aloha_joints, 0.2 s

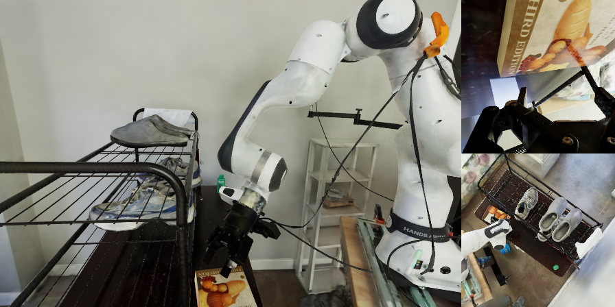R joints 10 25 8 -135 107 143 -131, 469 268 84, 22 73 -65, -79 52 32, 88. Camera 288 682 510, 33 -90 -27, -93 -36 5
[0.173, 0.440, 0.148, -2.358, 1.863, 2.503, -2.291, 1.00]

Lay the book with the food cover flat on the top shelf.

[0.194, 0.490, 0.144, -2.299, 1.874, 2.542, -2.329, 1.00]
